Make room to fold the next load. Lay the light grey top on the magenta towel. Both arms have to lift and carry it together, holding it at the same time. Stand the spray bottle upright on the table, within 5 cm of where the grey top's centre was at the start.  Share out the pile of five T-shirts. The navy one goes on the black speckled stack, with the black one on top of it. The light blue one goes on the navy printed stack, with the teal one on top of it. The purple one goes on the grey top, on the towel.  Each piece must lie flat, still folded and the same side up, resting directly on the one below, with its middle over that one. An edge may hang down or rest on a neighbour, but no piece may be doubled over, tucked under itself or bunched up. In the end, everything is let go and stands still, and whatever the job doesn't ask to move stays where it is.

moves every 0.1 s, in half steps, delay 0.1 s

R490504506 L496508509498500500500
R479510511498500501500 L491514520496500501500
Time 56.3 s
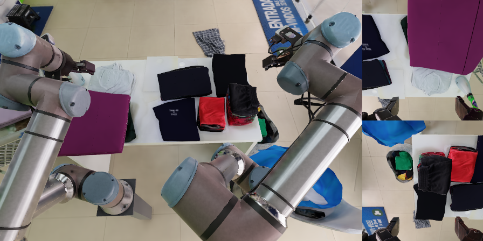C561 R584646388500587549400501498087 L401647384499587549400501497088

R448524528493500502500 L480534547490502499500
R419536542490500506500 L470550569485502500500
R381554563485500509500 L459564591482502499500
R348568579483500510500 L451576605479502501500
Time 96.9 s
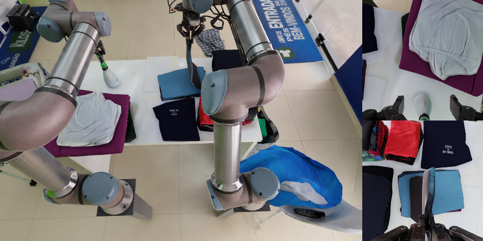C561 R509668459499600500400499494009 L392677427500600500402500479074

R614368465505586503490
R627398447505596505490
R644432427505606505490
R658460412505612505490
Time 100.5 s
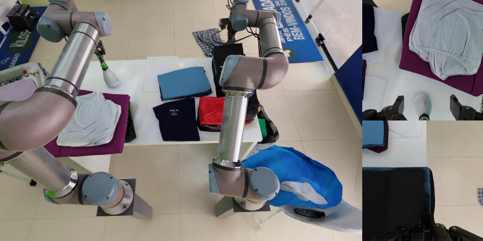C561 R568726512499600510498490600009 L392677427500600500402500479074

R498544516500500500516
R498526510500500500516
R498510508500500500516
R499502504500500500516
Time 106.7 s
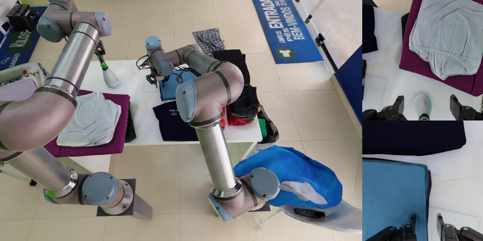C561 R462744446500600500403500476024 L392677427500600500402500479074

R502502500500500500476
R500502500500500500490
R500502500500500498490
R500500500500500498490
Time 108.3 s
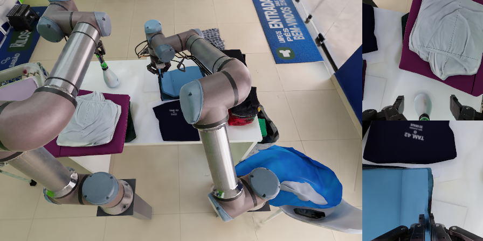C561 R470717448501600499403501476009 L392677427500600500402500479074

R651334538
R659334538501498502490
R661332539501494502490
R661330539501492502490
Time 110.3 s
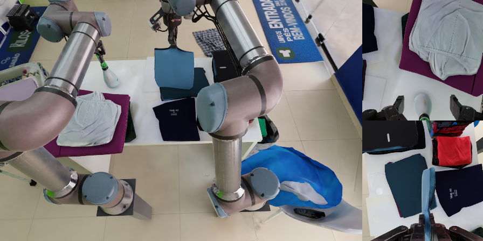C561 R485667437500600500498500400009 L392677427500600500402500479074

R498588370500470500490
R509590352500484500490
R514598339501492502490
R516604331
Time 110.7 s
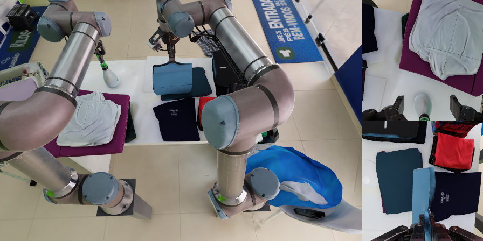C561 R485679419501600499510499401009 L392677427500600500402500479074

R517612327
R517616325
R517616325
R519614327
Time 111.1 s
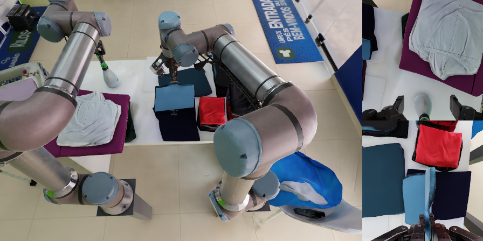C561 R487693398500600500510500401009 L392677427500600500402500479074

R518612331
R516608337
R516604345
R516600354
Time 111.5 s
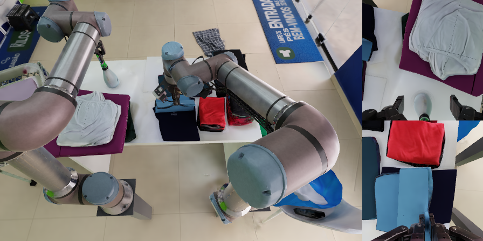C561 R489705381500600500510500401009 L392677427500600500402500479074

R515596366
R513594375
R511594391
R510596402
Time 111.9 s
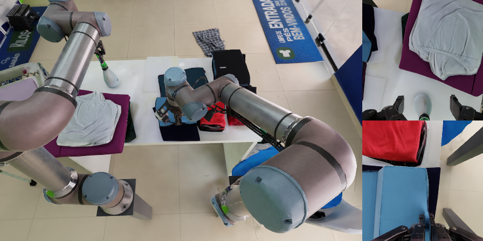C561 R491717365500600500510500401009 L392677427500600500402500479074

R508596418
R507596432
R504596445
R503596455
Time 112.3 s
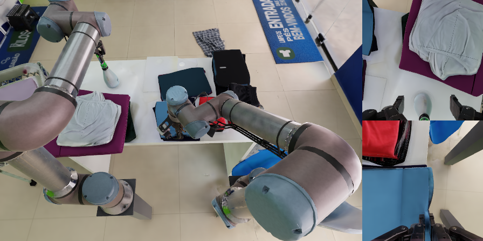C561 R492731355500600500510500401009 L392677427500600500402500479074

R502586468
R502574476
R500550484500500500516
R501530490500500500516
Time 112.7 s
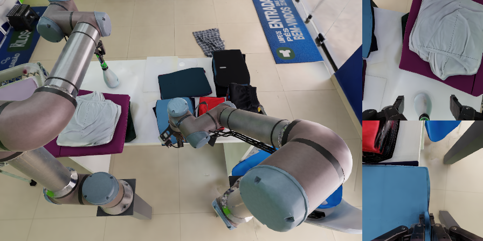C561 R492740352500600500510500401009 L392677427500600500402500479074

R500514494500500500516
R499506496500500500516
R499502498500500500509
hold
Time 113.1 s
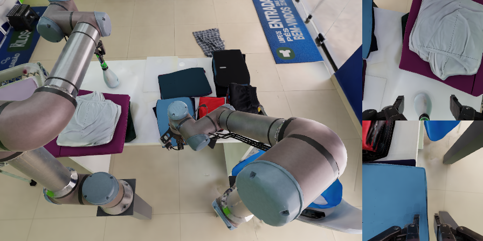C561 R492741351500600500510500401025 L392677427500600500402500479074

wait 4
R499486504
R498474508
R493446527500504500516
R486420548500510500516
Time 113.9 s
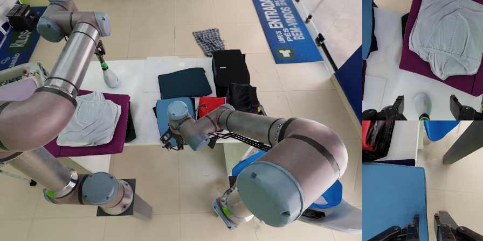C561 R492739351500600500510500401026 L392677427500600500402500479074

R473410590500528500530
R462404627500546500530
R451412661500562500529
R443422686500576500525
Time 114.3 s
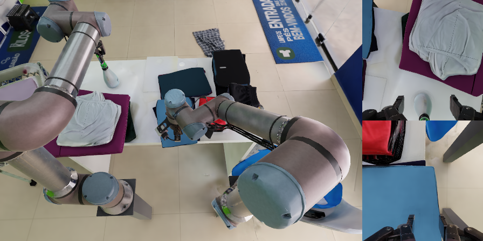C561 R488729362500600500498500400053 L392677427500600500402500479074

R438440703500586500519
R436454713500592500517
R434472719500596500509
R433486722500600500507
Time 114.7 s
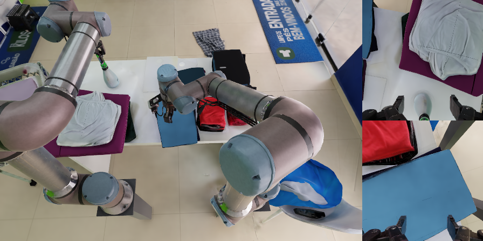C561 R480721390500600500458500409072 L392677427500600500402500479074

R433500724500602500500
R433510726500604500500
R433514726500606500500
R433518724500606500500
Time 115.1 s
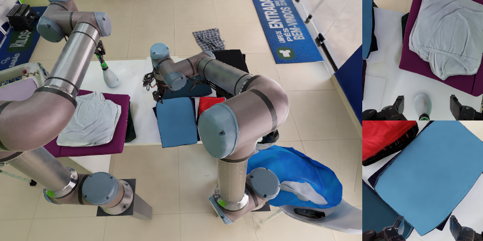C561 R471722417500600500424500435074 L392677427500600500402500479074

R437518707500598500500
R444518688500590500500
R456514648500570500500
R467512613500554500500
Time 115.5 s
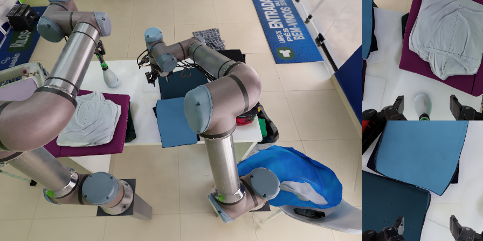C561 R465723438500600500406500465074 L392677427500600500402500479074

R479508573500534500500
R489506545500520500500
R494504523500510500500
R499502512
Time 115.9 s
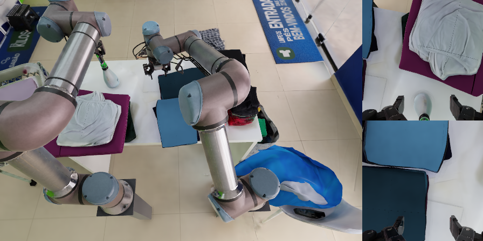C561 R462724446500600500402500478074 L392677427500600500402500479074

R500502506
hold
hold
hold
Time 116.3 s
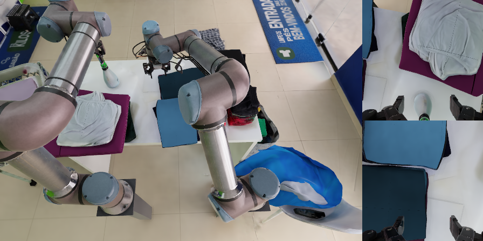C561 R462725447500600500402500479074 L392677427500600500402500479074

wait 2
R500508498
R500518498
R500544498
R502570499500498500500
R502592499
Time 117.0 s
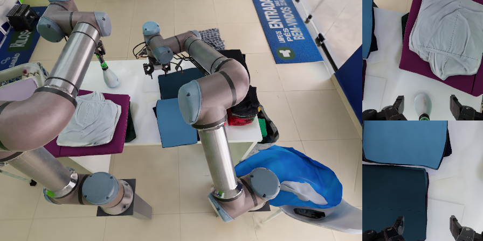C561 R462729447500600500402500479074 L392677427500600500402500479074

R502606499
R502602499
R500594498
R500576498500498500460
